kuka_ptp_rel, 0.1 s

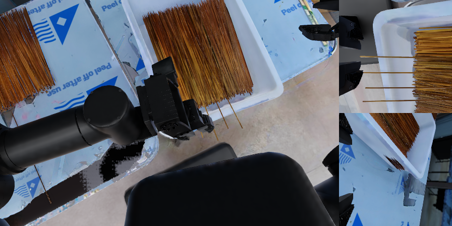R joints 14 -34 -50 -102 -1 35 80, 370 -546 187, 70 40 -59, 48 -88 -4, 82. L joints 103 153 89 -124 173 3 74, 197 -88 197, -26 -27 -93, -13 -94 31, 22. Camera 166 13 823, 18 -9 -98, -44 -90 0

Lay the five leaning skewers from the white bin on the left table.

L: PTP_REL {A1 0.03, A2 -0.07, A3 -0.03, A4 -0.07, A5 -0.02, A6 -0.02, A7 -0.02}
L: GRIP(23.5)
